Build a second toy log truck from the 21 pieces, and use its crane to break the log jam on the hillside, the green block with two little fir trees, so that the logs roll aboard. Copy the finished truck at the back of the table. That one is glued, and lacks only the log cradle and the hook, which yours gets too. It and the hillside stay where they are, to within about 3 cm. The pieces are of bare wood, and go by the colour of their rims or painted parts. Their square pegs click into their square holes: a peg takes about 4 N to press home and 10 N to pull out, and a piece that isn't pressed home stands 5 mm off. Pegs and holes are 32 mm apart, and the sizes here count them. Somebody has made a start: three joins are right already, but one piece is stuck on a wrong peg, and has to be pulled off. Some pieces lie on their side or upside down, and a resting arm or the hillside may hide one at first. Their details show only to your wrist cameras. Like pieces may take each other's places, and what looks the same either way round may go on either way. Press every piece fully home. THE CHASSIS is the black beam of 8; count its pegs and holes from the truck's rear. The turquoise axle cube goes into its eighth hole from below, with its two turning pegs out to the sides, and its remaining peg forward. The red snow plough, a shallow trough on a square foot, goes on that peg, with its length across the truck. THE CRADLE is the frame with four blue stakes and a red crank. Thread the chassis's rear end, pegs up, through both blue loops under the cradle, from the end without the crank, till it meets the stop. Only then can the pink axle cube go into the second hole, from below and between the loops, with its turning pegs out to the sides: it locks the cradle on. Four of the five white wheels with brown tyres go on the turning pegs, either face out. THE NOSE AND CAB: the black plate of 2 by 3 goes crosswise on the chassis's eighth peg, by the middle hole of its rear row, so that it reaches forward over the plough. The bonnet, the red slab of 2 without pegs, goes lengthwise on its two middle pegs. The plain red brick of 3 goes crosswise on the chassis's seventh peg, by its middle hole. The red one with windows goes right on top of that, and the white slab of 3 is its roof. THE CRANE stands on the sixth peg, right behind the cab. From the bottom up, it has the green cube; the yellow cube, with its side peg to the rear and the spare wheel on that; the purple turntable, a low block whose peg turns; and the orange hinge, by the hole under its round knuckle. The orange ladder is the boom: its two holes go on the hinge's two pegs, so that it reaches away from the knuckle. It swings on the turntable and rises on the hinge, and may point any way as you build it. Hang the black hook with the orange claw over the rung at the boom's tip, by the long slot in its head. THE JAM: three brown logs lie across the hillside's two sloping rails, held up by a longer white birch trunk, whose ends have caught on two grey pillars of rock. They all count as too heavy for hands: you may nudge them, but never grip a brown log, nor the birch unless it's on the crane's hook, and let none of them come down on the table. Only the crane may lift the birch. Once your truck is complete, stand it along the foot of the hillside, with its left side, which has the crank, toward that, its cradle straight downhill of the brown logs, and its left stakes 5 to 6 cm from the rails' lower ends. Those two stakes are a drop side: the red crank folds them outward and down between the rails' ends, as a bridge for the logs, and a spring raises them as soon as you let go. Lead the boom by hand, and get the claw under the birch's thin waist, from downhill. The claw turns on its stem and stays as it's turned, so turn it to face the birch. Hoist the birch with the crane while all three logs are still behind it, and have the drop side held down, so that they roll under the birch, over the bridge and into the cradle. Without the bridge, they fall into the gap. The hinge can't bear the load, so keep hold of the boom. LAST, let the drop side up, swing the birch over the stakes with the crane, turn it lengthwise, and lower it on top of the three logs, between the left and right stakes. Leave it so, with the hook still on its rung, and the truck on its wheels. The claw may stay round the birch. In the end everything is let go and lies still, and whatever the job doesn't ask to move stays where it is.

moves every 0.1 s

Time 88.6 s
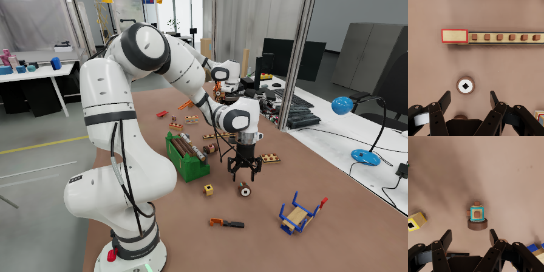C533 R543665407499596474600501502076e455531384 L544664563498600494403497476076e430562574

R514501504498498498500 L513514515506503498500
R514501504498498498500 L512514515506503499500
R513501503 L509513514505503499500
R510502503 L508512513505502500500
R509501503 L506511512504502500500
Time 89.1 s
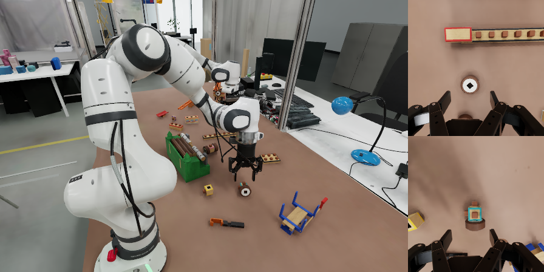C533 R544665407500596473600500502076e455532385 L546665564501600496403500478076e430563574

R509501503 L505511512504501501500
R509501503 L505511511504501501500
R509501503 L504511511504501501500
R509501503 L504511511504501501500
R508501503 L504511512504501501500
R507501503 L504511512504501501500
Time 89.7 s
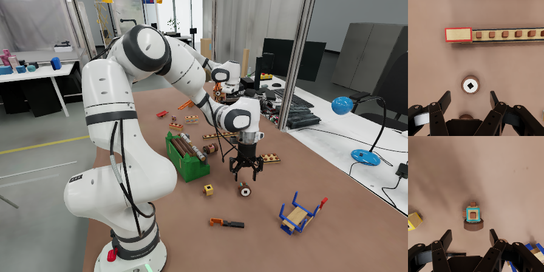C533 R546665407501596472600500503076e455533386 L547665564501600497402500478076e431564574

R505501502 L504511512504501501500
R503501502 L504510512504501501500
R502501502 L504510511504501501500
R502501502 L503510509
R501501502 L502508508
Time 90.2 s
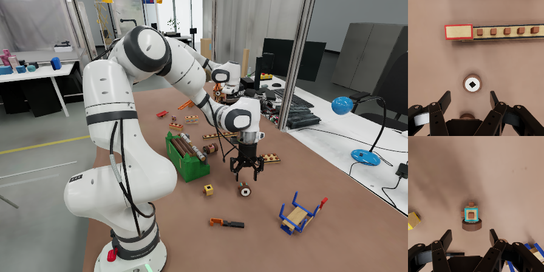C533 R546665407501596471600500504076e455533386 L547666565501600498402500479076e431565574

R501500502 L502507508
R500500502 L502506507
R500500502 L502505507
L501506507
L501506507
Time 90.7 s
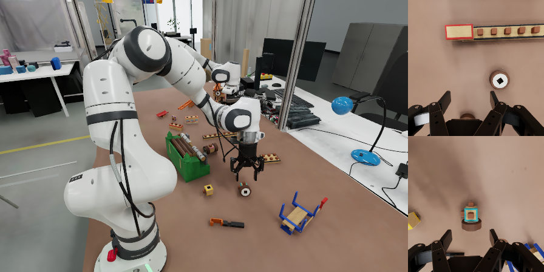C533 R547665407501596471600500504076e455533387 L547666565501600498402501479076e431565574

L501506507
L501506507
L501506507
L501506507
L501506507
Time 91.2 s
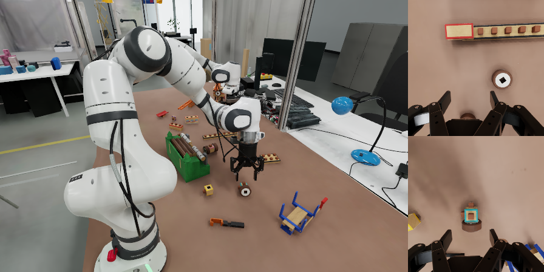C533 R547665408501596472600500503076e455534387 L547666566501600499402501479076e431565574

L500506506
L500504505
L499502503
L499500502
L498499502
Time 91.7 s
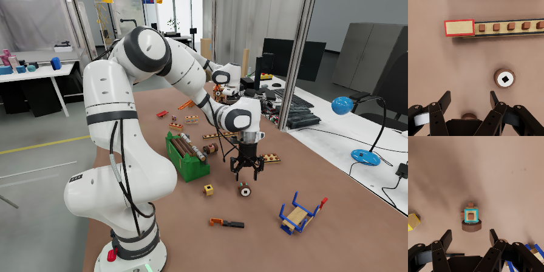C533 R547665408501596472600500503076e455534387 L548668566501600500402501479076e432567574

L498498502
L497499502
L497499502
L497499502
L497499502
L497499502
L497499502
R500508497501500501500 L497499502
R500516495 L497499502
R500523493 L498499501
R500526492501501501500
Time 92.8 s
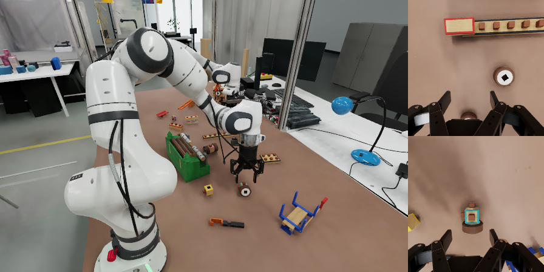C533 R546668407499596473600502503076e456534388 L548667567500600501402500479076e432567574

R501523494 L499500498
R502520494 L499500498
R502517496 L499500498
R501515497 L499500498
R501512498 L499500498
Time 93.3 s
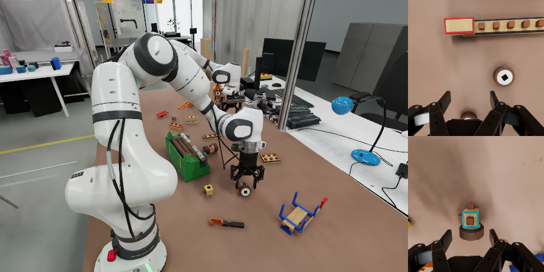C533 R546674405497596472600504502076e459538391 L548667567500600501402500479076e432567574

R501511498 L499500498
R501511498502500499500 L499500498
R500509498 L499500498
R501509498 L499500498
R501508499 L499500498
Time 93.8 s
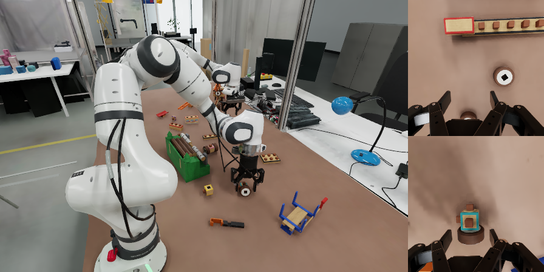C533 R546678403496596473600504501076e460539393 L548667567500600501402500479076e432567574

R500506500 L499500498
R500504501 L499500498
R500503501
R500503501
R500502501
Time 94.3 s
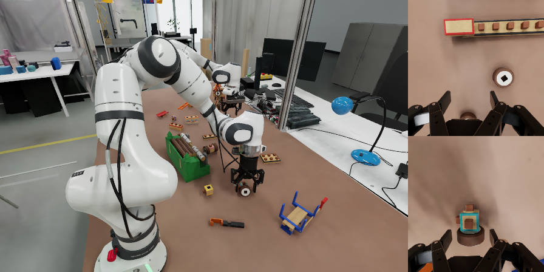C533 R546678403496596473600504501076e460540393 L548667567500600500402500479076e432567574

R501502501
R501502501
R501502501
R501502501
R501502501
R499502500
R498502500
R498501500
